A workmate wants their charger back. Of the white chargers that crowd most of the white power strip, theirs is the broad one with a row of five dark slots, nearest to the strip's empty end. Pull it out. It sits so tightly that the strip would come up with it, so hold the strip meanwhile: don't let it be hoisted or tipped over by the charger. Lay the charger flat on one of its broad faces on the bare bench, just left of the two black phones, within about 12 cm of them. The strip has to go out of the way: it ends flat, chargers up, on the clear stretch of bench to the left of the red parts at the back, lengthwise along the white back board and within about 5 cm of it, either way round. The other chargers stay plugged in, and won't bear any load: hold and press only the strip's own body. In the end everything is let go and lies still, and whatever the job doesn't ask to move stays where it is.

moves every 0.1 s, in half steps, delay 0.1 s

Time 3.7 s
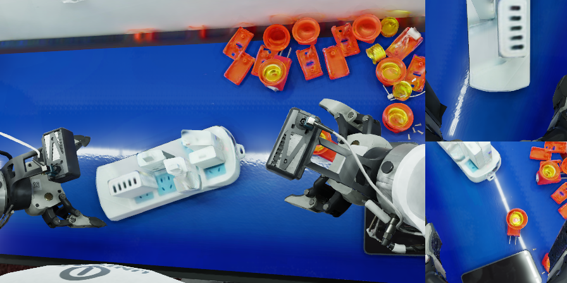C570 R481676283428560534544502590121e553644190 L397692279556582514524500403120e333625197

L503500497
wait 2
L504516500
L505532502
L507544502e489498528
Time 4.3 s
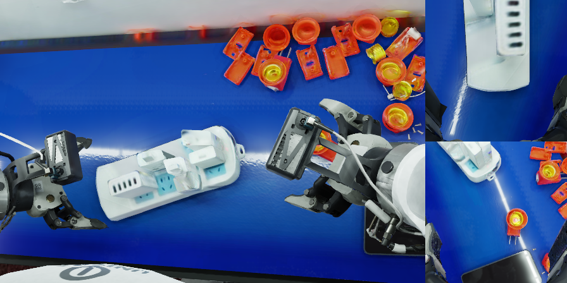C570 R481676283428560534544502590121e553644190 L397695279556582513523500403120e332624198

L508546504e483490534
L500538500
L503530501
L503528503e491496522
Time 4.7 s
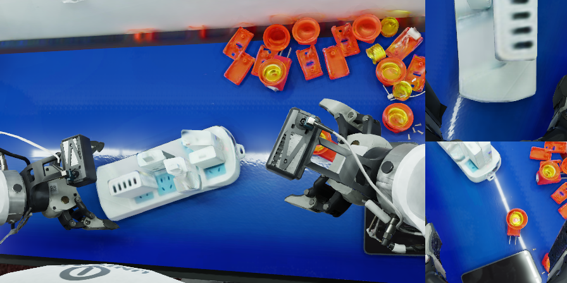C570 R481676283428560534544502590121e553644190 L398703279556582513523500403120e331624203

L504524500e486492526
L500520500
L501512502
L503510503
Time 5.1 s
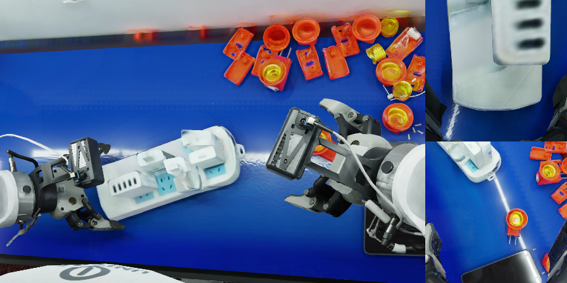C570 R481676283428560534544502590121e553644190 L398707279556582513523500403120e330624206

L503512503e494496517
L503510501e491492521
L498506501500502500468
L503502501500500500468
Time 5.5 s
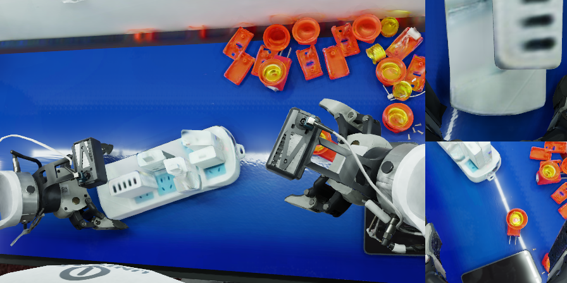C570 R481676283428560534544502590121e553644190 L398709279556582513523500403115e329623208

L501500502500500500479
L501500502500500500485
L501500502500500500485
L501500502500500500485
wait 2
L501500502500496500490
L501498502500492500490
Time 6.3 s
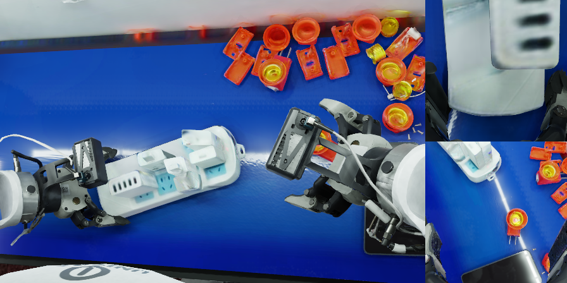C570 R481676283428560534544502590121e553644190 L398709279556582513523499403105e329623208

L501498502500482500490
L501498502500474500490
L503498501502470499490
L503498501502468499490
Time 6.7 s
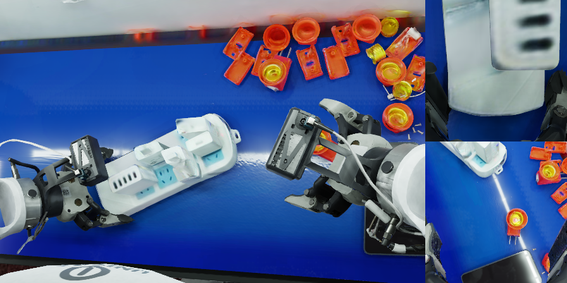C570 R481676283428560534544502590121e553644190 L398709280553582521537499407105e330623204

L504498499500468500490
L503500497500468500490
L503498497499466498490
L501498497499466498490
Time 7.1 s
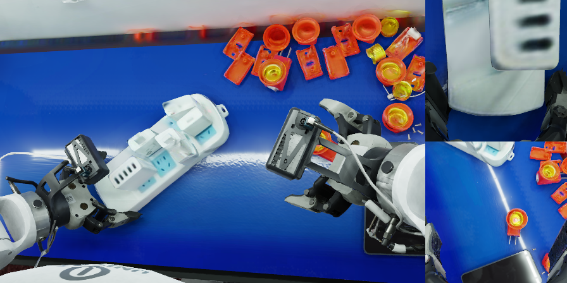C570 R481676283428560534544502590121e553644190 L399709279547582533558500418105e333624196

L504498499500468500490
L504498500500468500490
L504498499499466498490
L504498499499466498490
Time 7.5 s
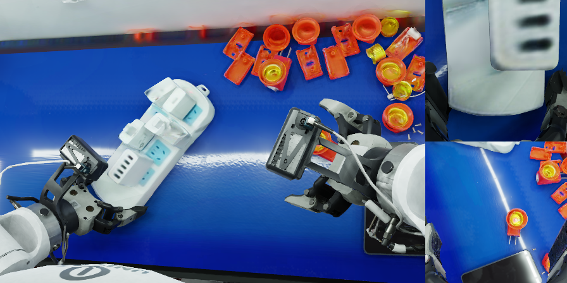C570 R481676283428560534544502590121e553644190 L399709279537582543576500435105e339627189

L506498498500472500490
L506498498502478499490
L504498499501484497490e513504489
L504498499499490498490
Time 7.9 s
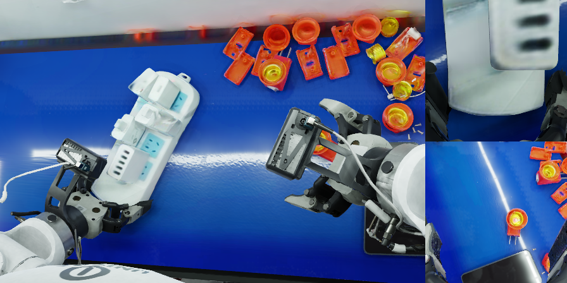C570 R481676283428560534544502590121e553644190 L399709279529582550587500450105e344629184

hold
hold
hold
hold
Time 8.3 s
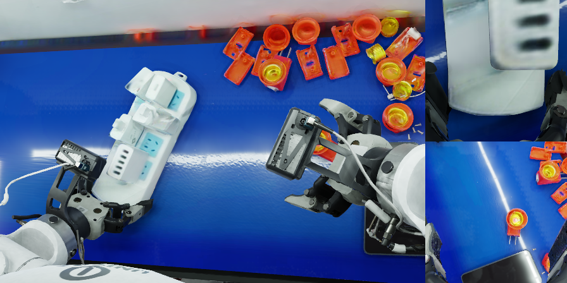C570 R481676283428560534544502590121e552644190 L399709278527582550588499453105e345629184

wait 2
R480504499501500504500 L500500500502500499516
R463508499505502507500 L500500500502500499516
R430516494505502513488 L495484493500500500511
R407522490507500519488e457522486 L492468484
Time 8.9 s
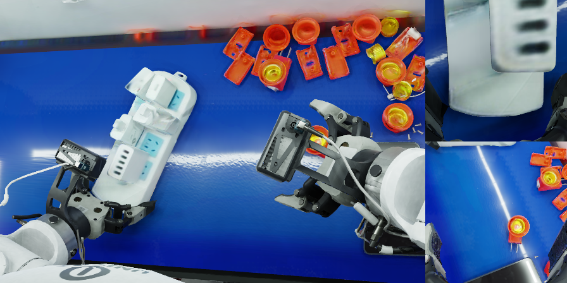C570 R476677283427557537545500589119e549646189 L400708279528581551588499453118e344629183

R393524488508500523484e455520489 L485454482493504498500
R393528486508498521490 L480446482487508494500
R390526485506498523486 L474446499476516487460
R391524489506500523491 L469452509465524481460
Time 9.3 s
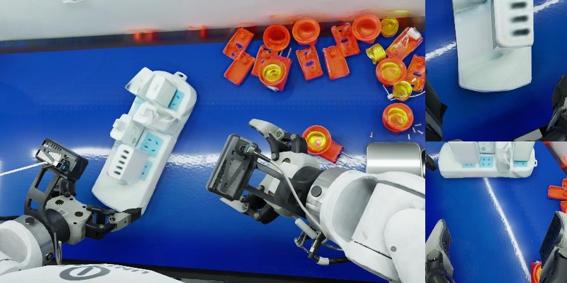C570 R455682282419543540545500589100e538651186 L398699275534584542586490450113e339623184

R394526490508500521487 L462452535467526480460
R394526490508500521491 L462458546466526478460
R407522490507500519489 L471470555469520480460
R417518490506500517493 L476478562473516480460
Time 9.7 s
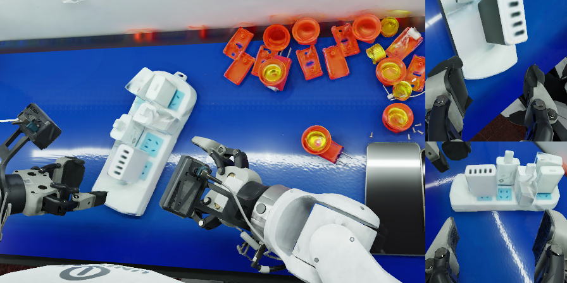C570 R433687281414527543545501589084e527655186 L394690279556583509570459442052e330621199

R442514494504500511493 L488486547479512484460
R460512496501500508500 L487490541486506490470
R481504501 L495496521493504494488
R493502498 L495500510e494494513
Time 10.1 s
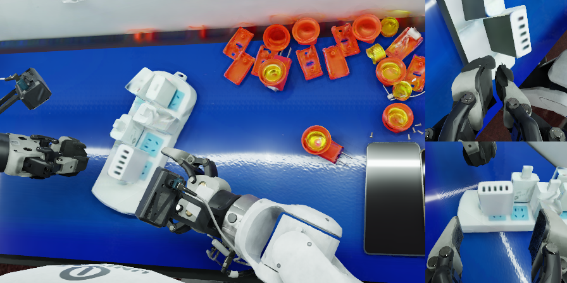C570 R422689280412519544546503589076e522657188 L392687287564576493560444443000e329624215

Le495492504
L496502500
hold
hold
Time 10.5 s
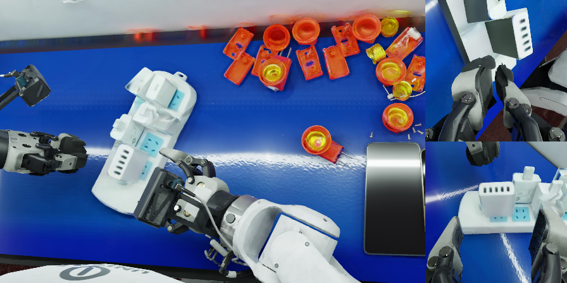C570 R422689280412519544546503589076e521657189 L392687287565576493560444443000e328624216

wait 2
R491510505501498502500 L503510501
R482518509504498505500 L509520501
R470532517505498509500 L520534501500498500500
R463544522506498511500 L526544501
R460540523505498509500 L525544499499496498500e515522505
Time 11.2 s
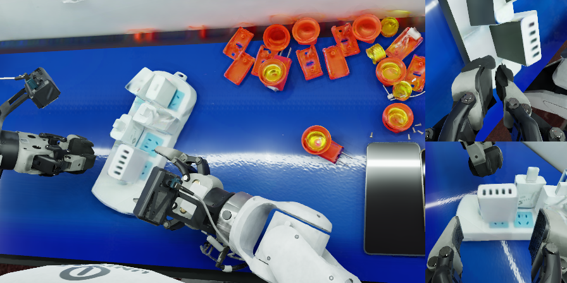C570 R417694283411513544544502590076e518659193 L394692288564577493561444443000e330626217

R458530524502498506500 L521540499e513518506
R455514523 L516538496
R454506526 L515534499
R470500516 L509524501
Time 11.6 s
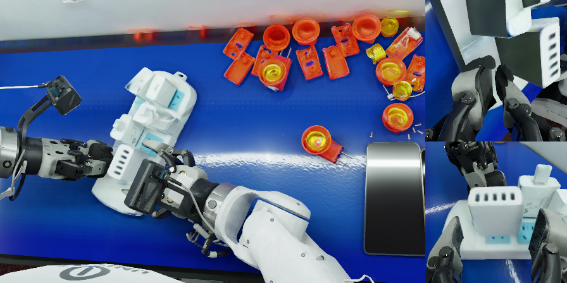C570 R408699287410509543544503590076e512661200 L398701287565576494561444444000e333630217

R486500509 L504514500
R497502503500500500464 L501506502
R499500503500500500464
R499498503500500500476
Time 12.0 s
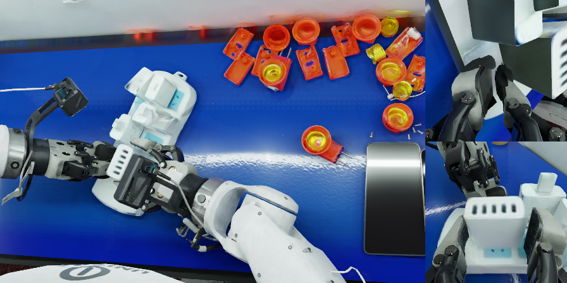C570 R405699288410509543543503590063e510661203 L398703287565576494561444444000e334632217

R501500502500500500479
R501500502500500500479
R501500502500500500479
R501494502 L501504497
R501490502 L501508497
R500482500 L499508498
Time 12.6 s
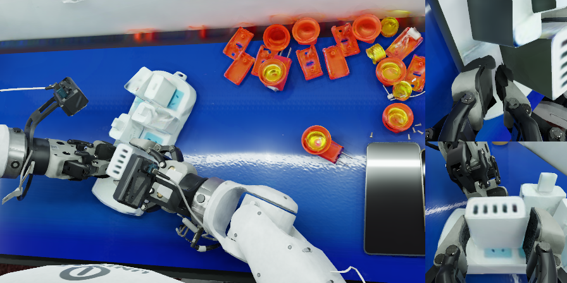C570 R405699289410510543543503590062e510661203 L398703288565576494561444444000e334632217

R502476499 L499508498
R500468500 L497508497
R497460499 L494508496
R496454500504500505490 L492506496
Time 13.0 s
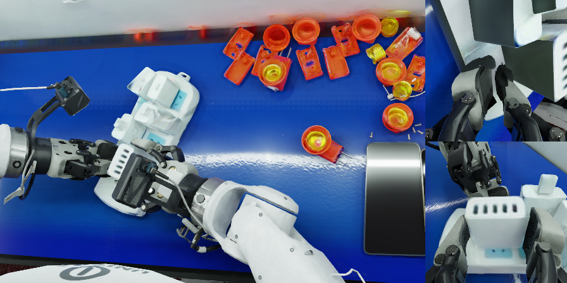C570 R406698288411512543544503590062e510661201 L399703288566575495560443444000e335632218

R497462499 L494506496
R499474498 L494504496
R499484498 L494504496
R502486499 L494502496
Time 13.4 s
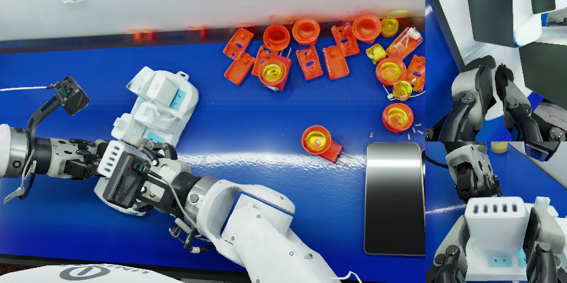C570 R405691288411509544544502590062e510661200 L399703288566575495560443444000e335632218

R502484499 L494502496
R502480499 L494500496
R502486499 L496500495
R502492499 L496500495
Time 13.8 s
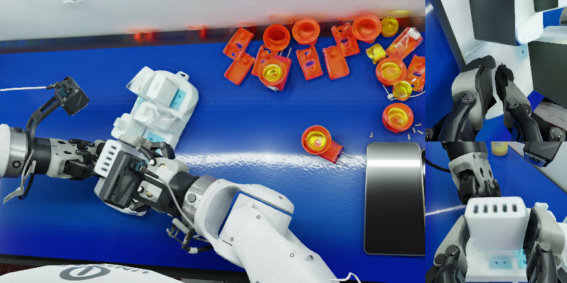C570 R405689288410509544544502590062e510661199 L399703288565576495561444444000e335632217

R502498499 L497500497
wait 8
R517500494498498494490
R533498486494494489490
R564498472490490478490 L498496501501500504514
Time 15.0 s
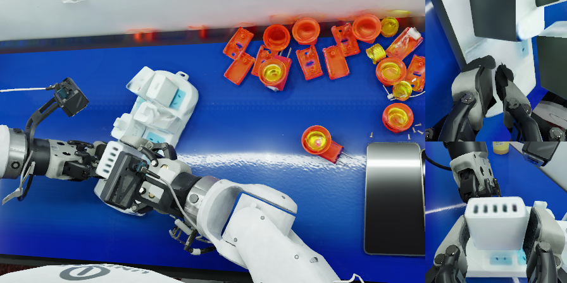C570 R408689287410512542542502591062e512660198 L398703287565576494561444444000e334632217

R586498462489488470490 L497490499504498505507
R600498465490488467490 L498486501509496507509
R602500471492490467490 L497484499510496509505
R605502478493492464490 L504484499515494512524
